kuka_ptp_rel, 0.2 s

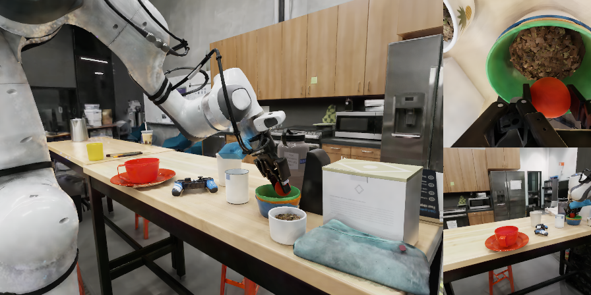R joints -17 -9 -7 -137 -26 146 33, 494 -253 67, 21 -35 -91, 63 76 -15, 44. Camera -180 -476 294, 84 51 -15, 51 -86 -4

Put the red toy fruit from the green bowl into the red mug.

PTP_REL {A1 1.25, A2 -2.80, A3 0.56, A4 1.53, A5 2.58, A6 -5.51, A7 -1.29}
GRIP(3.8)
